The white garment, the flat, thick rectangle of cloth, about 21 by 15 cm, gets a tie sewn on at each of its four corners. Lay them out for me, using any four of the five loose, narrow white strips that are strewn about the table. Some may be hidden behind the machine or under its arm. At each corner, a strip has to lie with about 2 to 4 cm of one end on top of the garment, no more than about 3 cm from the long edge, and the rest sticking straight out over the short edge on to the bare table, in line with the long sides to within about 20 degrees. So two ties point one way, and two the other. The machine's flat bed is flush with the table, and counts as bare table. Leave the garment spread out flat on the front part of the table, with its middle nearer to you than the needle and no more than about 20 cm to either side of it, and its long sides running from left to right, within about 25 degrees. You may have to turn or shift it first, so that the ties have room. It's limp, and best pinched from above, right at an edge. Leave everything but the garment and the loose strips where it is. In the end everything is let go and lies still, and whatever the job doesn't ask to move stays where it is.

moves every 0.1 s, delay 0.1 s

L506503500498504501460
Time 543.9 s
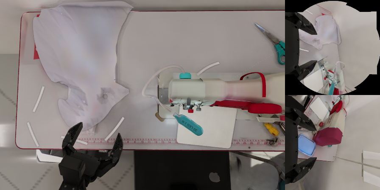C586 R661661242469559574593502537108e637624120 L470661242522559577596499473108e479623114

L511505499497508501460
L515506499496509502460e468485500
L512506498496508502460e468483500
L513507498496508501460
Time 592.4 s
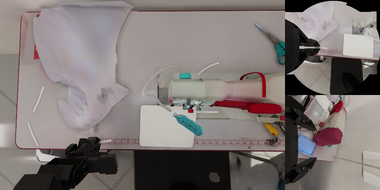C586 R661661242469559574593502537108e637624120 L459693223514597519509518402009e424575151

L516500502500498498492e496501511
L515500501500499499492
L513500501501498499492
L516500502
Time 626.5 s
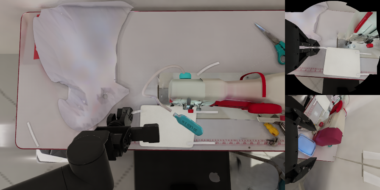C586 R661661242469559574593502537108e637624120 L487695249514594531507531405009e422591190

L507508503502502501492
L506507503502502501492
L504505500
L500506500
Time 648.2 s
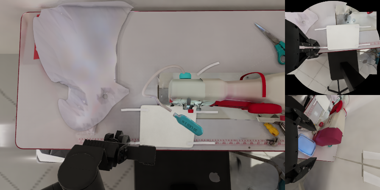C586 R661661242469559574593502537108e637624120 L485695222515599496491497400009e421589180

L509507499500496500492
L509507497499497500492
L508506497499498499492
L505507499
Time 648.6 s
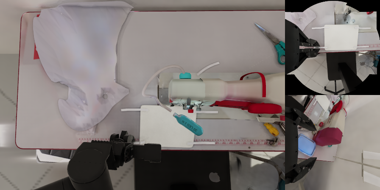C586 R661661242469559574593502537108e637624120 L489698221516599496496496400009e422592185

L500507499
L500507498
L500507498
L500507499
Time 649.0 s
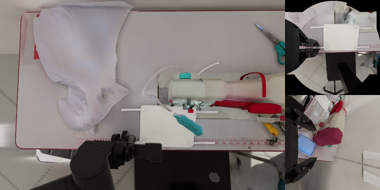C586 R661661242469559574593502537108e637624120 L489700222516599496497497400009e422593186

L500506499
L500506498
L501506498
L500506499
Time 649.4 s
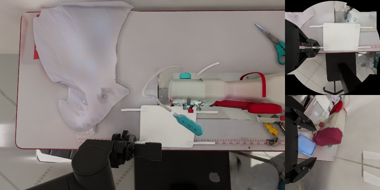C586 R661661242469559574593502537108e637624120 L489703221516599496497496400009e422594187

L500505499
L500505499
L500505499
L500506499e501507498
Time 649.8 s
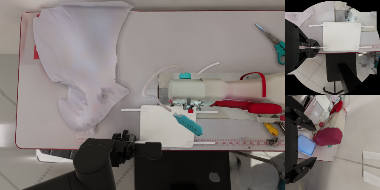C586 R661661242469559574593502537108e637624120 L489704221516599496497496400009e422595187

L500506499e501507498
L501505497
L501503498500500500514
L500501500500500500514
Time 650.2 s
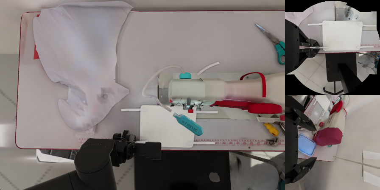C586 R661661242469559574593502537108e637624120 L489706221516599496497496400009e423597187

L500500500500500501512
L500500500500500501505
hold
hold
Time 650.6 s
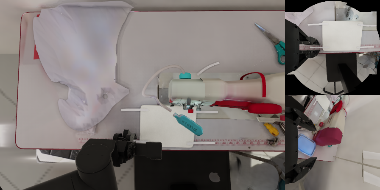C586 R661661242469559574593502537108e637624120 L489706221516599496497496400021e423597187

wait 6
L500494500
L499488500
L498485501
L498486501
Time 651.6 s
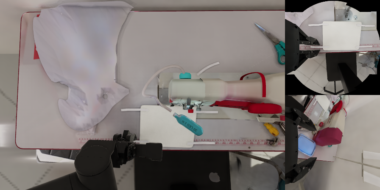C586 R661661242469559574593502537108e637624120 L489704221516599496497496400021e422596186

L497487500500500500514
L494487500500500500514
L493487500501499500511
L492486501
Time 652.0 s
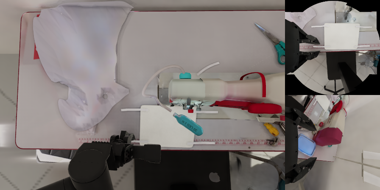C586 R661661242469559574593502537108e637624120 L488698220515599495497496400033e421592184

L495491500
L495491500
L494489499
L492487500
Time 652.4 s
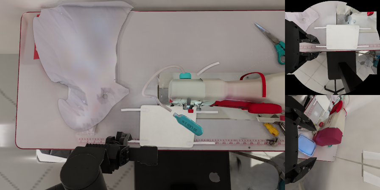C586 R661661242469559574593502537108e637624120 L485694220515599496497496400035e421588180

L492487500
L494491500
L494491500500500500540
L493489499500500500540
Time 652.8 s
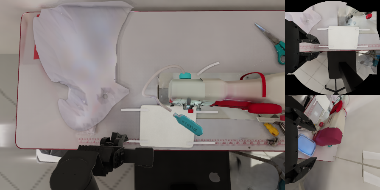C586 R661661242469559574593502537108e637624120 L482690220515599496497496400040e420583176

L492487500500500500530
L492487500500500500513
L495491501
L495491500
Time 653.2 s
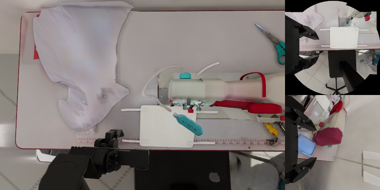C586 R661661242469559574593502537108e637624120 L480685220515599496497496400075e420579172

L494489499
L491487500
L491487500
L495491501
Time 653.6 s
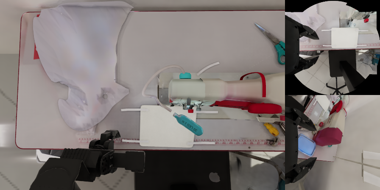C586 R661661242469559574593502537108e637624120 L477681219515599496497496400075e420575168

L498496501e501492499
Le500494502
hold
hold
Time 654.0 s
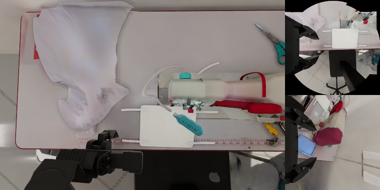C586 R661661242469559574593502537108e637624120 L476679219515599496497496400075e421573167

hold
hold
hold
hold
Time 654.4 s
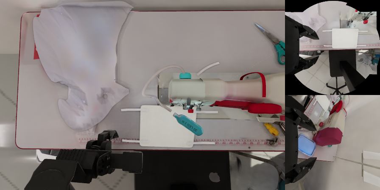C586 R661661242469559574593502537108e637624120 L476679219515599496497496400075e421573167

hold
hold
hold
hold
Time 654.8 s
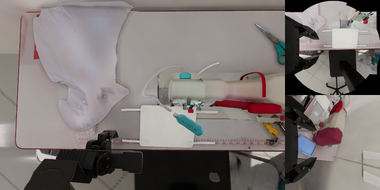C586 R661661242469559574593502537108e637624120 L476679219515599496497496400075e421573167

hold
hold
hold
hold
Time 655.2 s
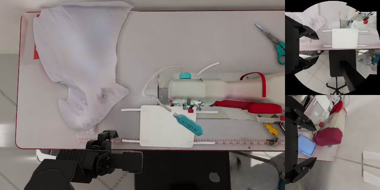C586 R661661242469559574593502537108e637624120 L476679219515599496497496400075e421573167

done
